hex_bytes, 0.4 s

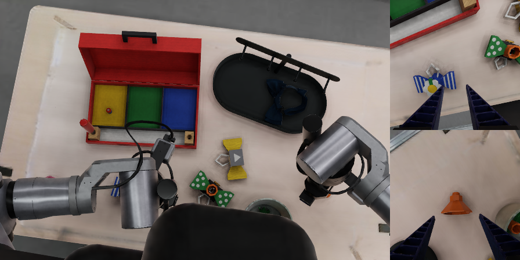R 301 1147 85, 24 95 -18, -61 0 -79, 81. L -94 1134 71, 4 99 11, 93 1 -38, 42. Camera 1222, 0 98 18, 100 0 0

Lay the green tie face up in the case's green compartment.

80080080080080080034D8FBAA884A7D07CB955971
